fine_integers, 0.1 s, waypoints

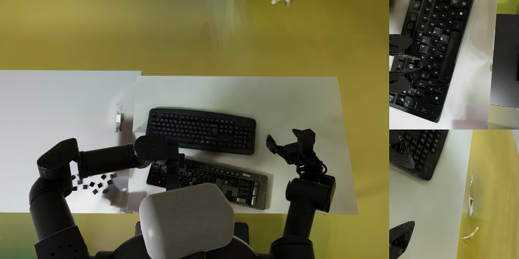R 479 -343 121, 77 21 -59, 25 -97 -2, 92. L 334 55 48, -1 -1 -100, -6 100 -1, 15. Camera 69 -24 1301, 33 1 -94, 1 -100 -1
47851,-34301,12084,-26723,-3224,-13417,9240,33417,5525,4841,969,-31283,207,1481

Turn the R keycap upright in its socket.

47851,-34301,12084,-26723,-3223,-13417,9240,33983,5885,4938,-12512,-28769,64,0
